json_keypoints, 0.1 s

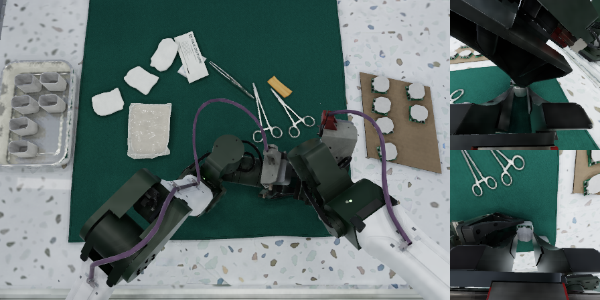R 283 -157 65, 48 -8 -87, -16 -99 0, 34. L 287 -140 26, -17 -98 -7, -99 17 2, 27. Camera 160 8 843, 24 2 -97, 0 -100 -2
{"right": {"points": [225.1, -146.9, 169.3, 287.4, -130.1, 64.6, 278.6, -183.0, 64.7]}, "left": {"points": [306.9, -22.5, 35.2, 263.2, -136.4, 26.7, 309.8, -144.4, 25.9]}}

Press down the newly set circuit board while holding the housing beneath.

{"right": {"points": [225.1, -146.9, 169.3, 288.3, -124.3, 64.6, 277.7, -188.8, 64.7]}, "left": {"points": [306.9, -22.5, 35.2, 269.5, -137.5, 26.7, 303.6, -143.4, 26.1]}}
